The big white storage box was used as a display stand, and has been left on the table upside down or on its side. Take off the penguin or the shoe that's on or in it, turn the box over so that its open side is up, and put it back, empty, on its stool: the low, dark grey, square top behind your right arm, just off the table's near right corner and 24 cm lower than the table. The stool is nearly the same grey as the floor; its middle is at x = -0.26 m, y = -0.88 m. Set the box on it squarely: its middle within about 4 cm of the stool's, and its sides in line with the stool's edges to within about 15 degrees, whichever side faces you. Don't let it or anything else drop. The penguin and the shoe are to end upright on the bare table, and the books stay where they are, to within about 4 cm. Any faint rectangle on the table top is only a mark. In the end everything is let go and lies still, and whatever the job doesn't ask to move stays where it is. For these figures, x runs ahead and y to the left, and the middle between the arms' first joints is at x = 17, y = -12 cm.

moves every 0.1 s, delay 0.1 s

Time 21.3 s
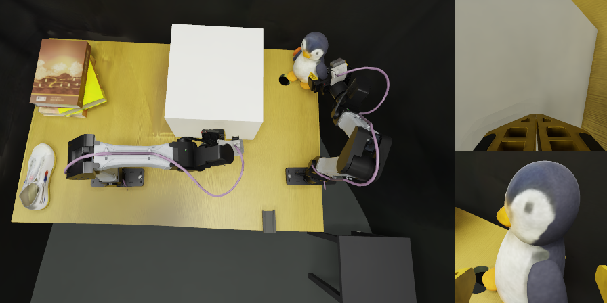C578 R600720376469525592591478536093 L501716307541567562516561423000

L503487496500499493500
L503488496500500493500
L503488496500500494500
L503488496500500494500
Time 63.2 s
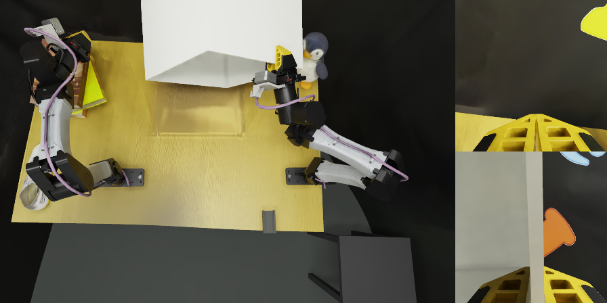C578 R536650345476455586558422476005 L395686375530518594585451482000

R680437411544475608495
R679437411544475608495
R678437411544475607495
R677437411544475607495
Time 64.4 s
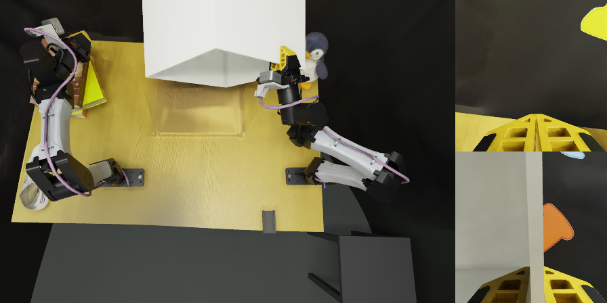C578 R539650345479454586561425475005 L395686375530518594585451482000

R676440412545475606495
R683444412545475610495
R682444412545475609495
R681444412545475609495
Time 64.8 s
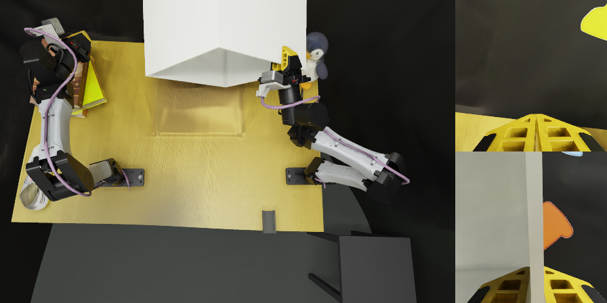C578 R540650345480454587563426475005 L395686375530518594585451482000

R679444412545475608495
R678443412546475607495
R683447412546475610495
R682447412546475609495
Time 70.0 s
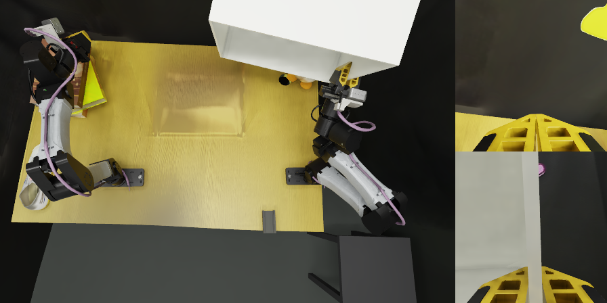C578 R586648334523439575596505474005 L395686375530518594585451482000

R523473464525494520495
R517486475517497513495
R510496487509501507495
R504503498502503501495
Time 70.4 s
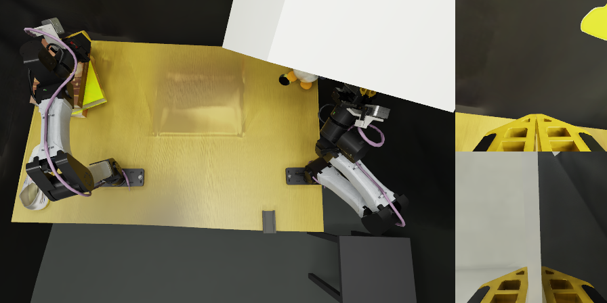C578 R592639323532426560594531489005 L395686375530518594585451482000

R498508507496505497495
R493511513491505494495
R491513517489505492495
R490513518489505492495
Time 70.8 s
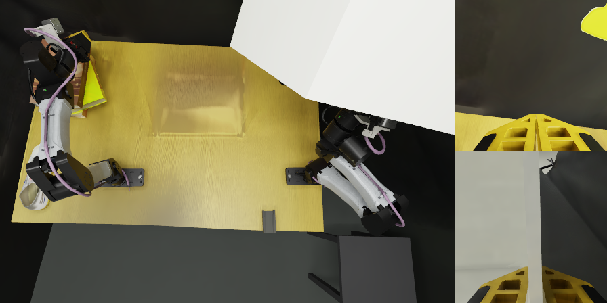C578 R595637319536423553592538492005 L395686375530518594585451482000

R491513517489504493495
R492511514491502495495
R495509509494501497495
R498506504
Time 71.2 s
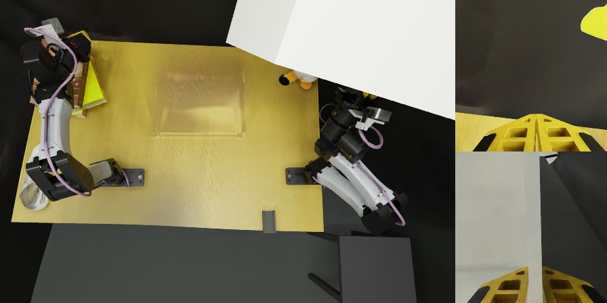C578 R592640324533427559594529484005 L395686375530518594585451482000

R503499495503498503495
R508491486508497506495
R511484480513496509495
R513482477515496511495
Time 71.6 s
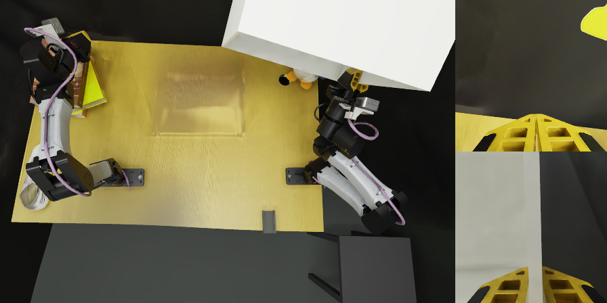C578 R589645330529432568596519478005 L395686375530518594585451482000

R514482477515496511495
R513483478514496510495
R511485481512497508495
R509487484509499505495
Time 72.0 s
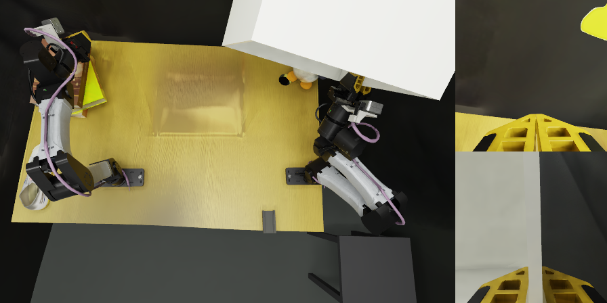C578 R591643327531430564595526482005 L395686375530518594585451482000

R505490490506500503495
R502493495503501500495
R498497500
R496501504498502496495
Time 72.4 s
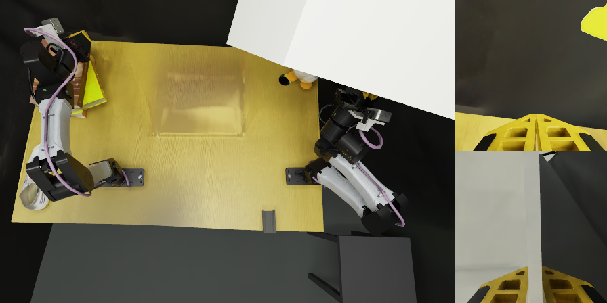C578 R594640322535426558593534487005 L395686375530518594585451482000

R494504507496502495495
R494505509495502495495
R494505509495502496495
R496505508495502497495
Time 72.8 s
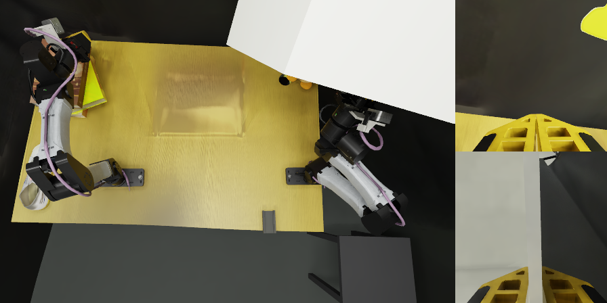C578 R593639322534425557594533488005 L395686375530518594585451482000

R498504506496502498495
R500503503497501499495
R502501500
R504499496502500503495
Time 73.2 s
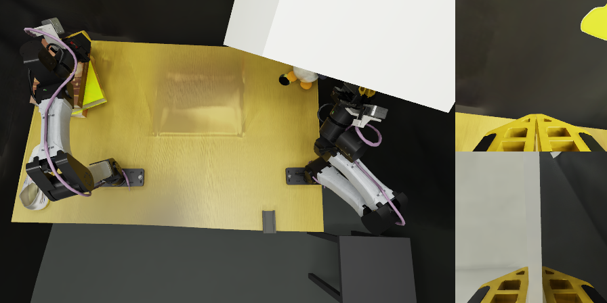C578 R591641325531427561595527484005 L395686375530518594585451482000

R506498493504499504495
R507497492505499505495
R507496491505499505495
R506497492505499505495
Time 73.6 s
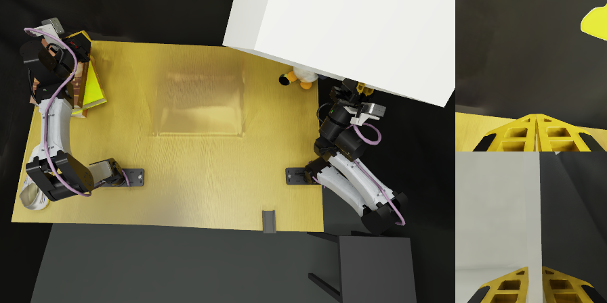C578 R591641326531428562595525483005 L395686375530518594585451482000

R506497493504499505495
R505498495503499504495
R503499496502499502495
R502499498
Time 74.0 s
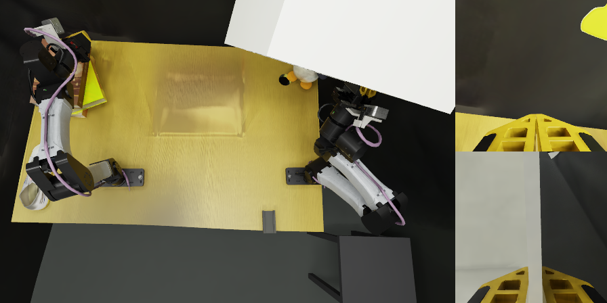C578 R592641324533427560594530484005 L395686375530518594585451482000

hold
R498501501
R496502503
R496502504498501497495
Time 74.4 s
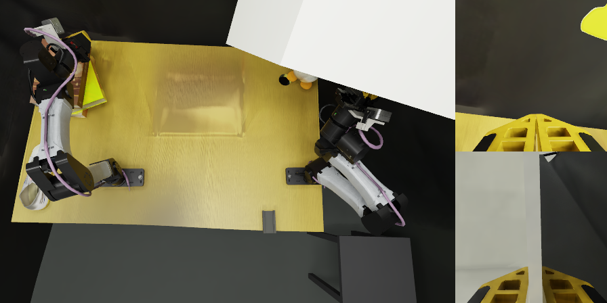C578 R593640323534426558594533486005 L395686375530518594585451482000

R496502504498501497495
R496502504498501497495
R503507504498502499495
R511513504498503501495
R528525503499505505495
R543536503500506509495
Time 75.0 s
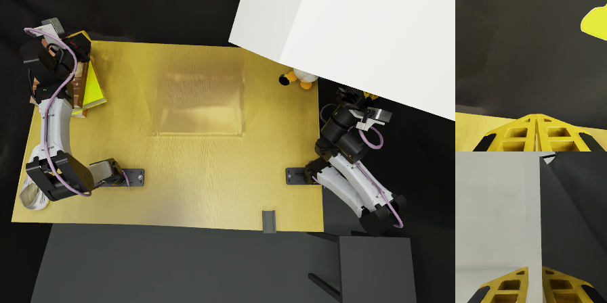C578 R595641323535426557593532483005 L395686375530518594585451482000

R555544500501505514495
R561548498503503518495
R561548494505499521495
R559546490508496521495
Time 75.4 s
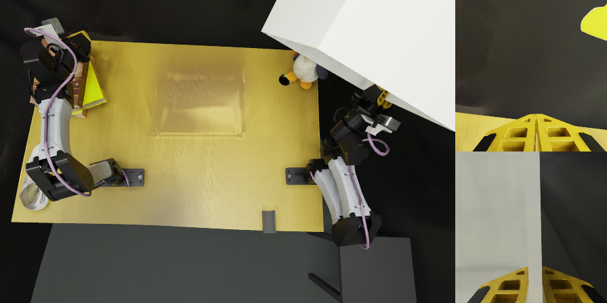C578 R616655320552430548585541467005 L395686375530518594585451482000

R554542484510494521495
R551539479513493520495
R546535473514492520495
R543532467514492519496
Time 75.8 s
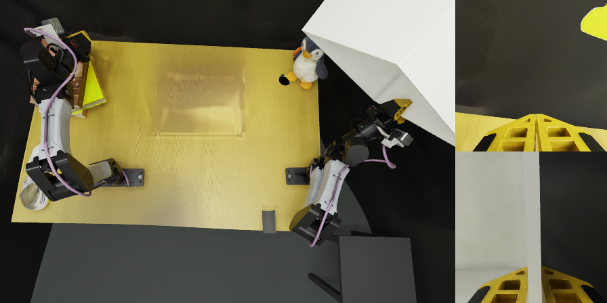C578 R632666314564435542577554467005 L395686375530518594585451482000

R536529462514493519496
R532528460513494518496
R527529461511495519496
R525531461508497520496
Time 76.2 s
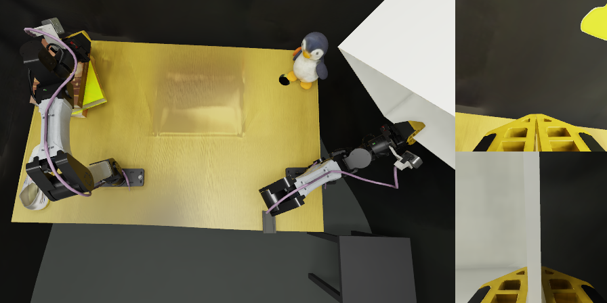C578 R644673297573441533568569475005 L395686375530518594585451482000

R522538460505499524496
R523546460503502528496
R521555460502504533496
R521563460502505538496
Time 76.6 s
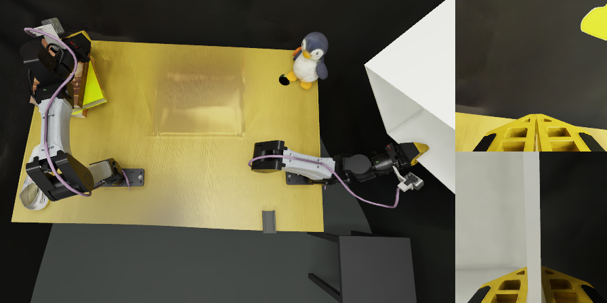C578 R646678285582450530557578474005 L395686375530518594585451482000

R517568462505506541496
R512567462507507541496
R506556465512508538496
R501544466512509533496
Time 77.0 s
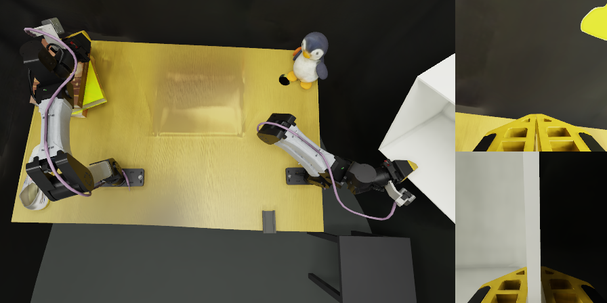C578 R649698273596489526517596476005 L395686375530518594585451482000

R500531465511513529496
R500523464508514526496
R502520459505517526496
R502520453503518527496
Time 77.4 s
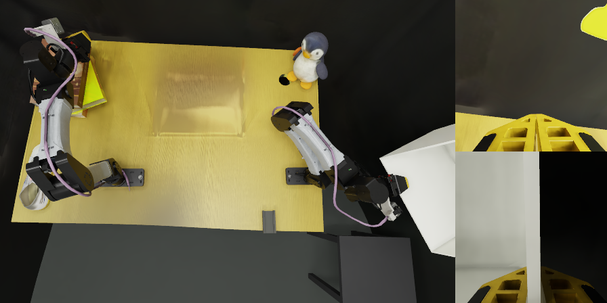C578 R648707264598513515486599502005 L395686375530518594585451482000

R501525446499520532496
R500528440497520535496
R495535435492518541496
R493537430489513544495
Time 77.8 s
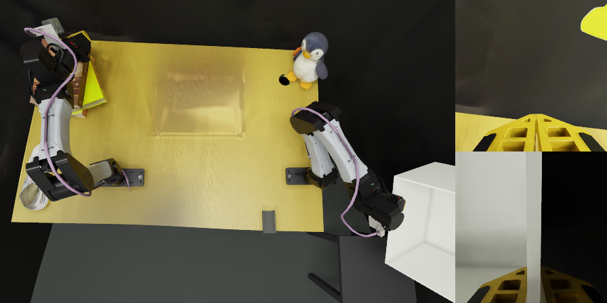C578 R647722246581558498448575542006 L395686375530518594585451482000

R492537425482504546495
R495532419478494544495
R502526414473480539495
R510523411473470535495
